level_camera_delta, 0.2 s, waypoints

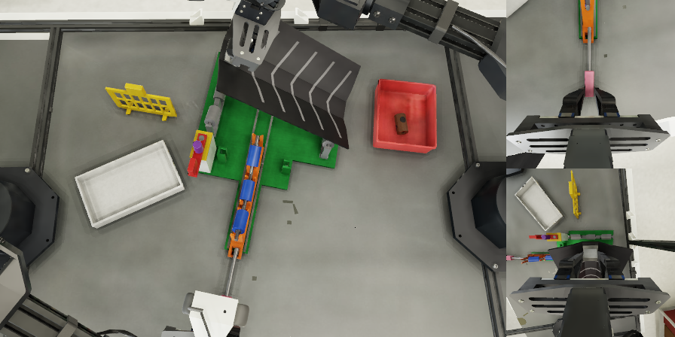R -23 584 389, -34 94 7, 20 0 98, 32. L -58 754 -38, 10 89 44, 98 -1 -20, 19. Camera 780, 0 95 30, 100 0 0

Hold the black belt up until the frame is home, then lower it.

R501500500499501500468 L500502506501500502481
